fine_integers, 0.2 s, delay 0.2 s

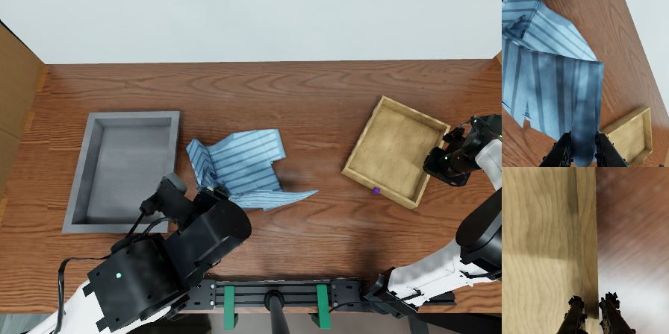R 326 -458 46, 15 -10 -98, -52 -86 0, 8. L 197 111 294, 71 -12 -69, 55 -51 66, 12. Camera 64 35 799, 35 3 -94, 1 -100 -3
32579,-45829,4574,29654,-8281,2717,777,19703,11077,29421,22197,11855,8540,1151

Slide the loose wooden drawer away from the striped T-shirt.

32681,-46622,4272,29527,-8503,2801,0,18170,12030,26235,22284,12111,8484,0
